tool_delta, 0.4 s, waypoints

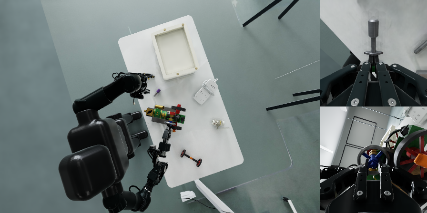R 59 1217 -75, 22 -1 98, 26 96 -5, 24. L -137 1378 156, -4 98 -17, 98 0 -22, 7. Camera 1414, 0 100 4, 100 0 0

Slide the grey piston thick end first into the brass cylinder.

R500499500500500500496 L500539449486491473493
